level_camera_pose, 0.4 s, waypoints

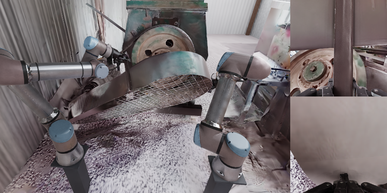R 453 714 1193, -92 38 1, -19 -46 87, 0. L -123 440 1101, 58 57 58, -80 51 30, 33. Camera 1368, 0 55 83, 100 -1 0
R613679548408538501481454587000 L469610525558557558420551530033

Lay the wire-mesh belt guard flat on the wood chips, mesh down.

R613685544407538499480454587000 L472611519558556559419550531000
